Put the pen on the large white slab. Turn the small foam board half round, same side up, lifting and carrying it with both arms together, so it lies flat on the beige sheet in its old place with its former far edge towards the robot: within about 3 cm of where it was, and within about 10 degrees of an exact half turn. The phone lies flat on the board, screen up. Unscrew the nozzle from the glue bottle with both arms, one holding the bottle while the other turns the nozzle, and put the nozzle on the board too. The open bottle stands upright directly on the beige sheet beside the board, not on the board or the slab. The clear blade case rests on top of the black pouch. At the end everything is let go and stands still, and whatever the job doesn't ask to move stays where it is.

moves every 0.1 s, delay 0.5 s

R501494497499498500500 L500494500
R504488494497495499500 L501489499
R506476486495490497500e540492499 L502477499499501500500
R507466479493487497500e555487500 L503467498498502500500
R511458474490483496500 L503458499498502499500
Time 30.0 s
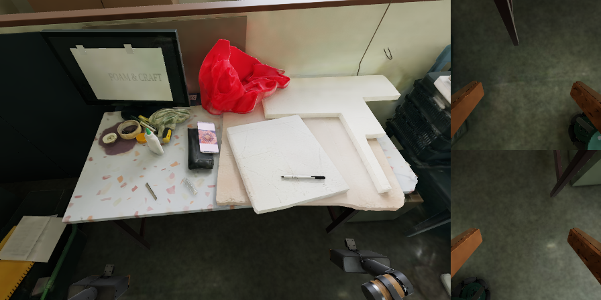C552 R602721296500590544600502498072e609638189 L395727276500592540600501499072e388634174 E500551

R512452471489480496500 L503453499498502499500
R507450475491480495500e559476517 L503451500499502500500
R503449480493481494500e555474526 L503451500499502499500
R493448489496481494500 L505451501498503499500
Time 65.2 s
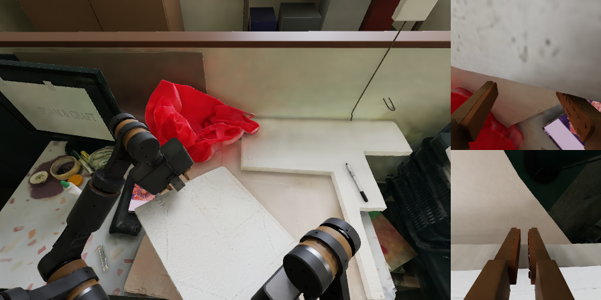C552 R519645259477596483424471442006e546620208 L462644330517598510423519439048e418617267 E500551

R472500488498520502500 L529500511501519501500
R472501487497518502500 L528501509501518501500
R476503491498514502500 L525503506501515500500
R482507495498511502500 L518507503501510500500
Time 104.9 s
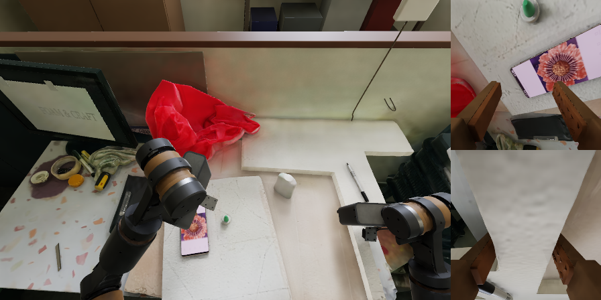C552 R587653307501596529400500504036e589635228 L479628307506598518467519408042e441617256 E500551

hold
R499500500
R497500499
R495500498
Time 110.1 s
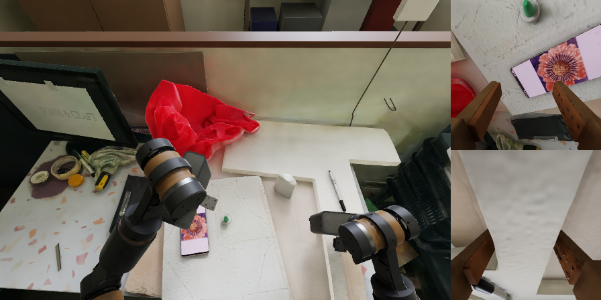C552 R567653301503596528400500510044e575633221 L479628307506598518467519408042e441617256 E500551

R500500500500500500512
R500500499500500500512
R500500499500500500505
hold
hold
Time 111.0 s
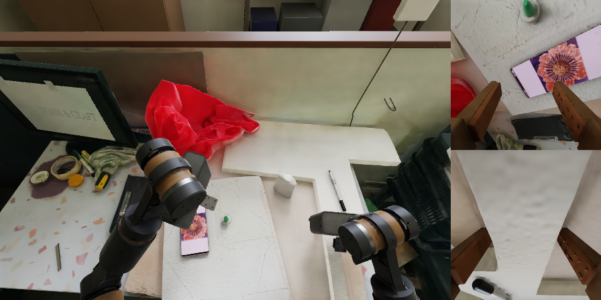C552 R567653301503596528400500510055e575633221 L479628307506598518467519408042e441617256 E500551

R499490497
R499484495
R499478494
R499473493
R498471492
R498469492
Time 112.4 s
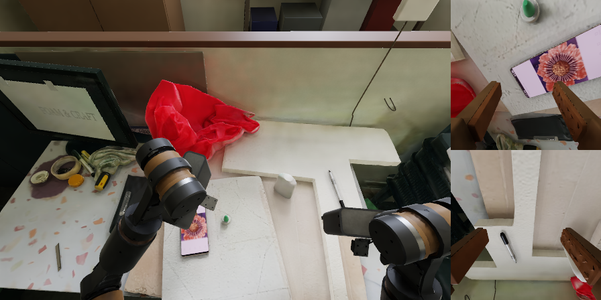C552 R566631294503596528400500509060e566628233 L479628307506598518467519408042e441617256 E500551

hold
hold
hold
hold
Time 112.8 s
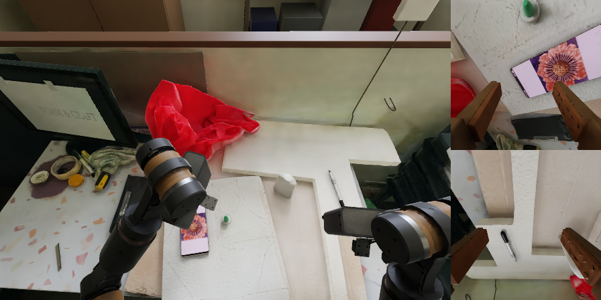C552 R566630294503596528400500509060e565627234 L479628307506598518467519408042e441617256 E500551

hold
hold
hold
hold
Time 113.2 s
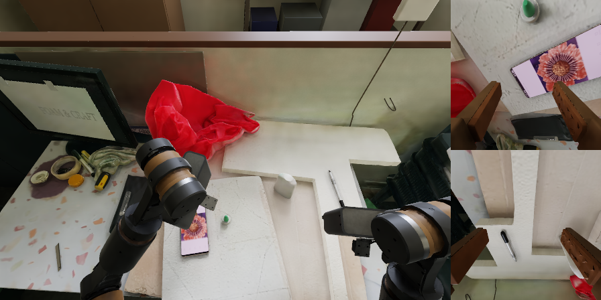C552 R566630294503596528400500509060e565627234 L479628307506598518467519408042e441617256 E500551

hold
hold
hold
hold
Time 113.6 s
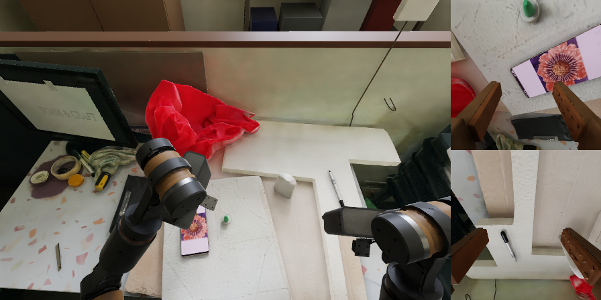C552 R566630294503596528400500509060e565627234 L479628307506598518467519408042e441617256 E500551

done
